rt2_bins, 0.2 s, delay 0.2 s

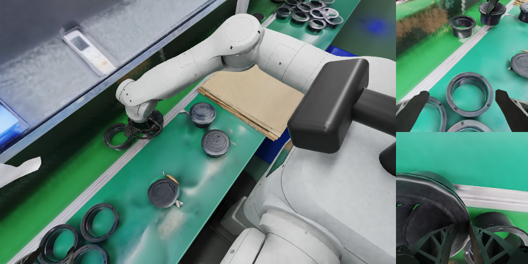R 523 47 91, 27 3 -96, -11 99 0, 18. L 368 451 201, 47 -60 -64, -79 -61 0, 82. Camera 109 197 755, 30 -38 -87, -78 -62 0

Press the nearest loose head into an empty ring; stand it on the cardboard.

0 111 107 145 128 128 128 255 128 128 128 128 128 128 0
